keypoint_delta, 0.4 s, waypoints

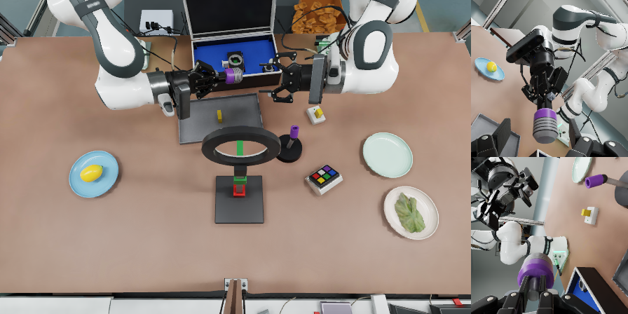R -54 616 485, 89 26 36, -18 95 -24, 17. L 68 578 451, -98 15 13, -1 -67 74, 72. Camera 943, -1 94 33, 100 1 0

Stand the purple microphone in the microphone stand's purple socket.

R504486493510498462517467475 L500501502500496502501507499
